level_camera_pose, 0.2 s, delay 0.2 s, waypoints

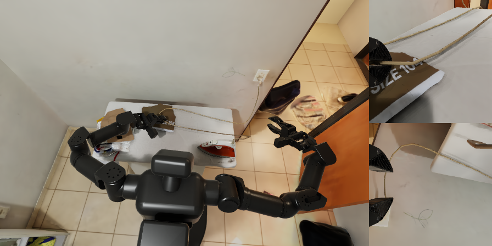R 542 1001 593, -35 48 80, -11 -87 48, 41. L -114 1172 702, 61 65 45, -58 75 -31, 5. Camera 1221, 2 87 50, 100 -2 0
R636750398465548580489413548041 L471793426561565545442575469005

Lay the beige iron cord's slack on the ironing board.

R636750398465548580488413547042 L468794425559567546439574471000
